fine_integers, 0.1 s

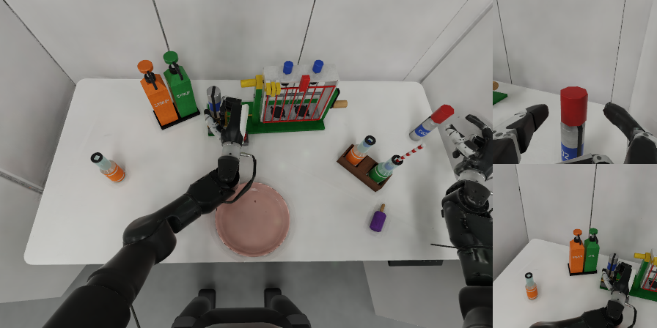R 516 -586 146, 93 37 -7, 37 -93 3, 55, tips 3 111 186, 5 189 179, 0 118 110, -25 125 117, -49 124 113. L 608 80 84, 61 79 -6, 79 -61 -4, 16, tips 3 133 186, 3 165 183, 10 119 114, 34 124 118, 58 125 113. Camera 151 2 717, 40 -3 -92, -2 -100 3
51592,-58617,14635,-20979,-4270,-19630,5526,329,11072,18597,512,18870,17942,26,11751,11010,-2481,12479,11676,-4880,12376,11339,60800,8036,8379,-17414,-8145,-16032,1552,288,13286,18618,350,16517,18267,965,11931,11361,3446,12407,11785,5832,12528,11265

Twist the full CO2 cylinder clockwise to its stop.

51605,-58594,14624,-20968,-4271,-19643,6111,333,11100,18594,512,18866,17942,26,11751,11010,-2481,12479,11676,-4880,12376,11338,60959,8169,8158,-18546,-6864,-17268,0,299,13219,18645,352,16534,18273,965,11931,11360,3446,12407,11785,5832,12529,11265
